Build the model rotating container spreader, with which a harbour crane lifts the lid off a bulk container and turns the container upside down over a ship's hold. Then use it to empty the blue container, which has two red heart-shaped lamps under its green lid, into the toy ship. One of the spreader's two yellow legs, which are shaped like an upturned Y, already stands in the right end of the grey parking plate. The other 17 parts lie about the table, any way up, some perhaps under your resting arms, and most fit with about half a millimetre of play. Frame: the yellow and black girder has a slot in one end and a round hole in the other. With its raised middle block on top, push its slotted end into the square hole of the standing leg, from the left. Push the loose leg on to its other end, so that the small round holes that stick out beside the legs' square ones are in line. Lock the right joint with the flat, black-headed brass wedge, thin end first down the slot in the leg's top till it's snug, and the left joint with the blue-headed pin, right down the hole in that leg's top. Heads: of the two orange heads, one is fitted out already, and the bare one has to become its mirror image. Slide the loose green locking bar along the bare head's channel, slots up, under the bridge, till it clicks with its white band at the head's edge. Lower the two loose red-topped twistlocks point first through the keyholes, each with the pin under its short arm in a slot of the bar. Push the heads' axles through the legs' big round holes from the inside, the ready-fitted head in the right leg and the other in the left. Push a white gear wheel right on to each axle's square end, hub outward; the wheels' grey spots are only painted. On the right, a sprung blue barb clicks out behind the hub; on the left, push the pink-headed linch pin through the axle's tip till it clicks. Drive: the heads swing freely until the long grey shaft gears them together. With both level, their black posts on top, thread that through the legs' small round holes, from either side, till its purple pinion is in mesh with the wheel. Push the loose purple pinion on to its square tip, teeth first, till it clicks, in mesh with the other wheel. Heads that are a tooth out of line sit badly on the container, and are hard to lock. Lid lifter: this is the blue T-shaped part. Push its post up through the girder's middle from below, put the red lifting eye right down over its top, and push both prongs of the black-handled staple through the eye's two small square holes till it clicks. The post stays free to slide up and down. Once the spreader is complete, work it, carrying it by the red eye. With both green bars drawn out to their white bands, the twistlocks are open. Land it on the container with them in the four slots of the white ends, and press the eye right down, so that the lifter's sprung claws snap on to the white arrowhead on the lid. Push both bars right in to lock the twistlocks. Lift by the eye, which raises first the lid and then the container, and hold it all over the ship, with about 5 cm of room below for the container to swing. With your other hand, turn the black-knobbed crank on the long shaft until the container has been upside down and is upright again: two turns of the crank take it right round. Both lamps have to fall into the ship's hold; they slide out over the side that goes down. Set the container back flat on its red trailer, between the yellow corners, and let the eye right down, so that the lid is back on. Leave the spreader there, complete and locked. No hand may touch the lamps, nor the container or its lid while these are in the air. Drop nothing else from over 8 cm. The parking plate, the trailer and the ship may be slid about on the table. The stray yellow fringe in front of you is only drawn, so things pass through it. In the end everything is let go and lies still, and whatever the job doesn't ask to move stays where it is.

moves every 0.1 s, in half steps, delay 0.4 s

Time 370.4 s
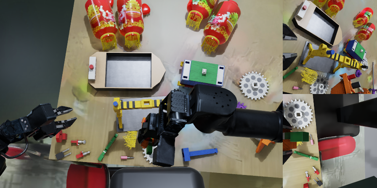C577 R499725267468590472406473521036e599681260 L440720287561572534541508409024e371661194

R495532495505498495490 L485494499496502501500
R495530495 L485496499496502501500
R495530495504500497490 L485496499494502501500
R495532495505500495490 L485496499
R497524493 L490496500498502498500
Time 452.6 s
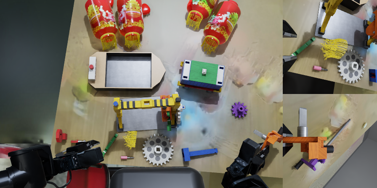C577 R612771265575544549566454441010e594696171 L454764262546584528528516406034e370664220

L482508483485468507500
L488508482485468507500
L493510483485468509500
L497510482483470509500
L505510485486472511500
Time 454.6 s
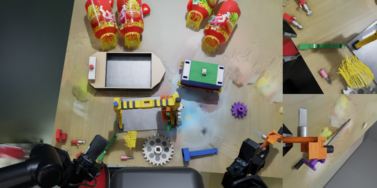C577 R612771265575544549566454441010e594696171 L452770251513597520582501443034e377678222

L505542505
L507544505
L507540503
L507536503
L505532503
L505532503
L504524501
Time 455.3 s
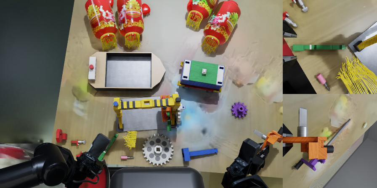C577 R612771265575544549566454441010e594696171 L453778253512597520582501443034e379683223

L504516499
L502510500
L502510500
L502506500500502498465
L502504498500502498465
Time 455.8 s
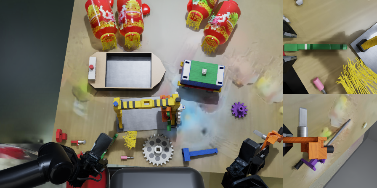C577 R612771265575544549566454441010e594696171 L454785255512597520582501443034e382687223

L500502500500500500478
L498500500500500500486
L498500500500500500486
L498500500500500500486
L498490500
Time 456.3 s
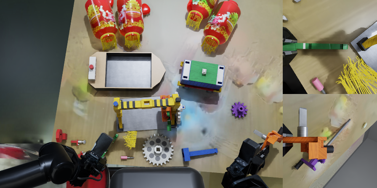C577 R612771265575544549566454441010e594696171 L454787255513597519582500443015e383688223

L498480500
L498464502
L498454502
L499450504
L499450504
L499468504
L499488504
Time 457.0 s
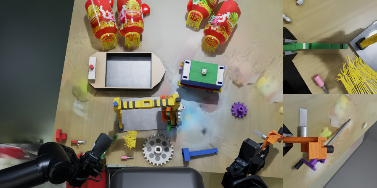C577 R612771265575544549566454441010e594696171 L454782254513597519582500443015e381686223

Le501504494
hold
hold
hold
hold
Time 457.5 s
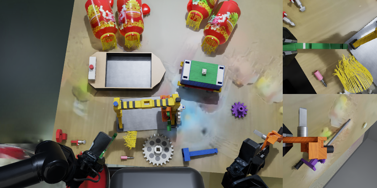C577 R612771265575544549566454441010e594696171 L455775254513597519582500443015e379682224

hold
R493498518504496501491e499504506
R469486569515482503491e501516524
R431466638529464504491e501530549
R393436694542448504491e503542577
R358402725549434501491e505546599
R327366731552424496491e504542615
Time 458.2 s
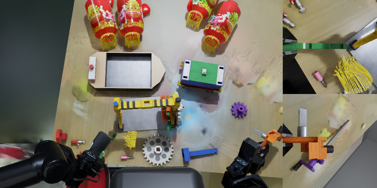C577 R611771266574544550567455441010e594696172 L454774255513597519582500443015e379683223

R303340711555416487491e504534626
R289326675555414479491e505522631
R293334628550418472491e506508627
R309354586543426467491e506498617
R343384551534440467491e505490599
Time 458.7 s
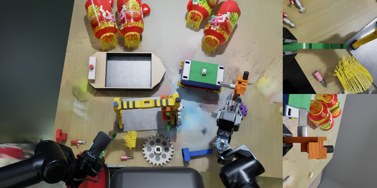C577 R576748316529515594593472475010e594705193 L454774255513597519582500443015e379683223

R385418526527456472491e504488575
R431452513517472482491e501490547
R473482505507488493491e500496520
R494498501
R498504498
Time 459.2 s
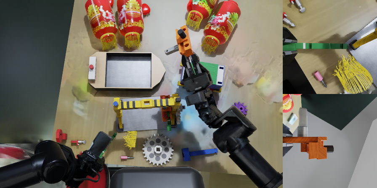C577 R530714340464481591583449522010e596707219 L454774255513597519582500443015e379683223

hold
hold
hold
hold
hold
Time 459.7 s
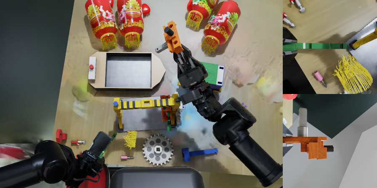C577 R524710341456478587578444526010e596706224 L454774255513597519582500443015e379683223

hold
R488498500501496496491 L503494495500498498490
R476496501505492493491 L506490491497496496490
R470494502505488493491 L506488489497494496490
R468494502504488491491 L504488491499494496490
R470492504506488491491 L504488489499494496490
R472496501507490493491 L508484490499492494490
R476500501504490491491 L513478493498490490490
R473500499504488491491 L513476495498490490490
R475498499506490491491 L511476496498490490490
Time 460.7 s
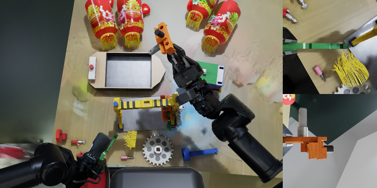C577 R518710341448479583573438530010e596706227 L456772253516597519584497445015e378682222

R476500501504490491491 L513476495496490491490
R482500499503492495491 L507484497497494494490
R484500501503494495491 L508484500499492494490
R479506498504492491491 L511480502498490492490
R475504497504490489491 L515476501498490490490
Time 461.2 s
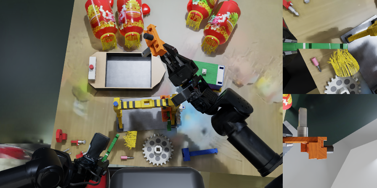C577 R511709341438480575563431534010e595705232 L460766251523596519587488453015e376678220

R475504499504490491491 L515476501498490490490
R475504499504490491491 L514476499498490490490
R484504501503494493491 L508486500499494494490
R488502500503494495491 L506486501497494494490
R485506497505492493491 L511480504497490493490
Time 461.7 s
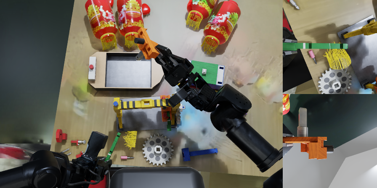C577 R506711340431482570556426536010e594704235 L464762251528594519589482459015e375676219

R483510497504492491491 L511478506498490492490
R484508499503494493491 L511480504498492492490
R486506501503494493491 L509482504498492492490
R487504498503494495491 L509484504499492494490
R492502500501496496491 L506488501499494496490
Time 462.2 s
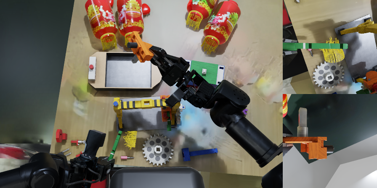C577 R501712339425485564547420537010e593703239 L467756251534592519591474467015e374674219

R492504500 L504490501499496496490
R492504500502498498491 L505490503497496496490
R494504499502496498491 L505490505497494496490
R496502501 L505490507499494496490
R496502503502498498491 L505490505
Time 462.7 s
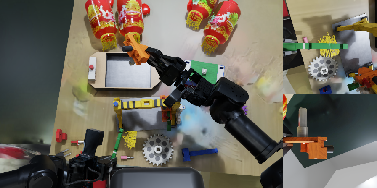C577 R499714339421488560542417538010e592702241 L470752252538590521590468472015e373673218

R494504499 L502492502499496496490
R496504501502498498491 L503492504
R496502499 L500494502500496498490
R496500501 L503494504
R496502501500500498491 L500496502500498498490
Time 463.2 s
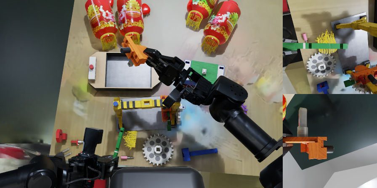C577 R497715338419488558539416537010e592702242 L472750253541589520590465475015e373672218

R496502501 L500496502500498498490
R496500501500498498491 L500496502500496498490
R496500499 L502494502
L502496502
R498502500502498500491 L501496504498498498490
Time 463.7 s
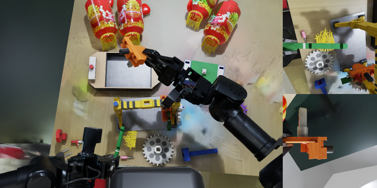C577 R497716338419490557537415537010e591702243 L473748253543588521590462478015e373672218

R496502501 L503494504
R496502503 L501494504500496498490
R496500501500500498491 L501496504
R498500498 L500496502
hold
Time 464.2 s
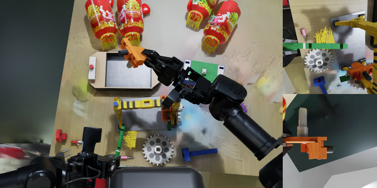C577 R496716338417490556535414537010e591702243 L474747253544587521589460480015e373672218

hold
hold
hold
hold
L517474513498488488490
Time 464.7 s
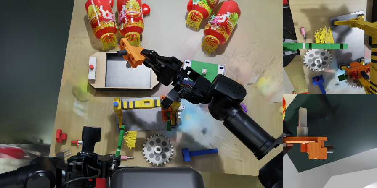C577 R495716338417491555535414537010e591702244 L474746254544587522589459481015e373671218

L535448524495476476490
L540438527495474474490
L542440527495476474490
L543438532495476474490
L545436534495476473490
L544436538495476473490
L544438540495476473490
L543436545495474474490
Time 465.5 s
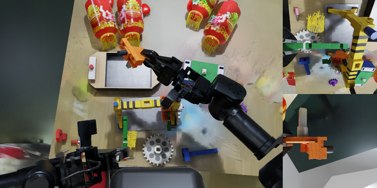C577 R495717338417491555534414537010e591702244 L483733260555578528582442501015e373672218

L544434549495474474490e540570496
L545434554495476473490e551578498
L544436559494476471490
L539442564495476474490
L537444566495478476490
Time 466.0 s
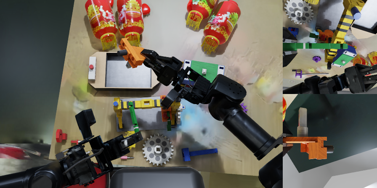C577 R495717338417491555534414537010e591702244 L493719270564567537566427519015e377680219

L527458556497484482490
L516472542498490490490e543534512
L508484531499492494490e534524506
L506490519501496496490
L499498516500498498490
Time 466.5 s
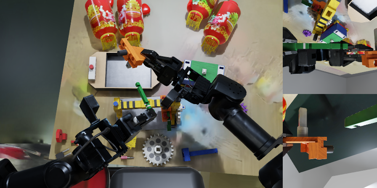C577 R495717338417491555534414537010e591702244 L504702286569554549540416535015e393699222

L498498519
L496498519502498498490
L498498513
L496502509
L494504509
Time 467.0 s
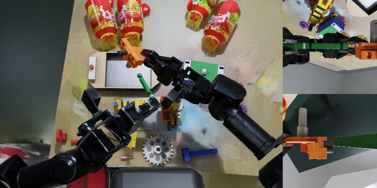C577 R495717338417491555534414537010e591702244 L505699291569551551535415538015e399704224

L492502512e504502497
L492504512e504504497
L496504509
L499504504
hold
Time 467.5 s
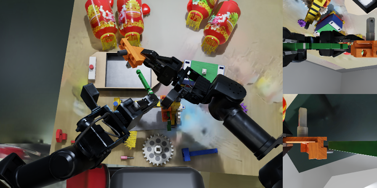C577 R495717338417491555534414537010e591702244 L505699295569550552534414538015e398703225

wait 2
L494502503
L491502508498502500490
L489502508
L491500508
L495502505
